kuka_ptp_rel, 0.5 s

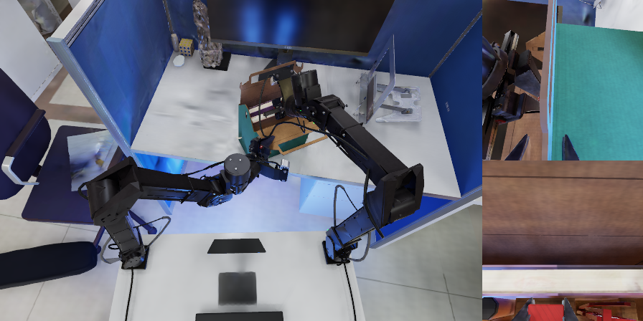R joints 19 86 76 -30 0 -2, 415 -144 210, 68 28 -68, 38 -92 0, 20. L joints -65 99 50 47 -30 86, 279 -107 206, 80 -60 -6, -11 -4 -99, 23. Camera -164 0 858, 50 -2 -86, -3 -100 1

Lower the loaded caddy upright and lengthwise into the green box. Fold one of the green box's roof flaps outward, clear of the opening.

R: PTP_REL {A1 -0.10, A2 0.03, A3 -1.58, A4 1.63, A5 -0.07, A6 -0.07}
R: GRIP(0.0)
L: GRIP(23.5)
